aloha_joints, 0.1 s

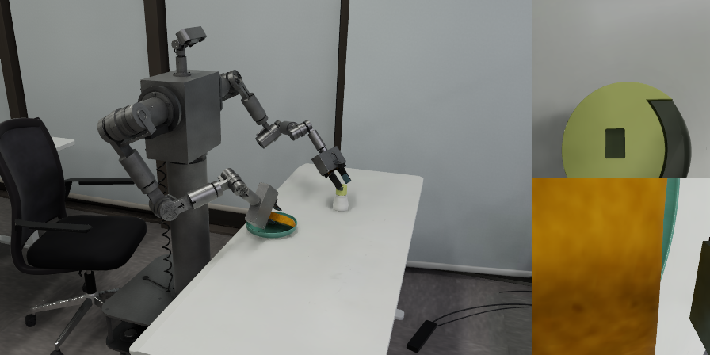R joints 114 -104 42 77 31 -58 62, 354 35 59, 20 74 -65, 16 63 76, 49. L joints -115 -67 140 -102 -10 67 -37, 557 320 122, 62 -18 -77, -29 -96 0, 67. Camera 951 -1673 877, -33 88 -34, 94 35 0
[-2.002, -1.174, 2.435, -1.776, -0.183, 1.169, -0.641, 0.82, 1.997, -1.819, 0.736, 1.342, 0.532, -1.011, 1.082, 0.60]

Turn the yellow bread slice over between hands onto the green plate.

[-1.997, -1.175, 2.435, -1.770, -0.179, 1.161, -0.640, 0.81, 2.015, -1.758, 0.659, 1.367, 0.567, -0.972, 1.144, 0.61]
